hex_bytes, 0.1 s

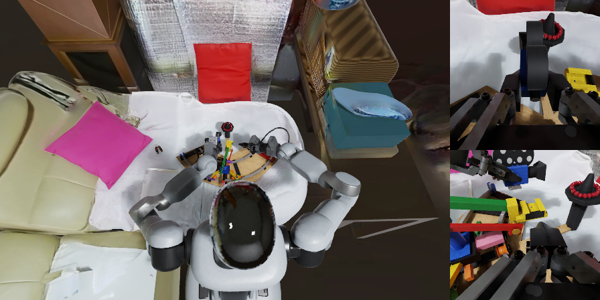R 81 1206 682, -81 43 39, 46 6 89, 0. L -52 1204 704, 15 58 80, 99 -8 -13, 28. Camera 1396, 0 88 47, 100 1 0

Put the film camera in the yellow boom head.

800800800800800800FFF80E82E8207FF824828FFF
